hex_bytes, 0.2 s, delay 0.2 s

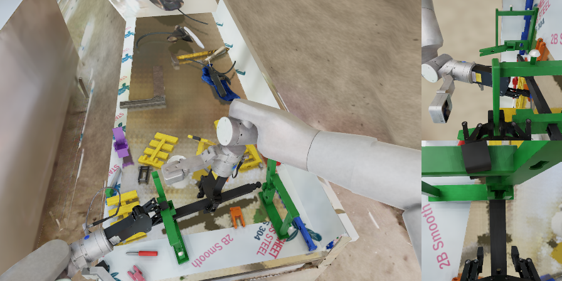R -16 639 373, -31 94 -12, -37 -1 93, 42. L -112 571 315, 85 -5 53, 5 100 2, 8. Camera 694, 0 73 68, 100 0 0

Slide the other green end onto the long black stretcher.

7997AC6987F775F64583C800800800800800800FFF
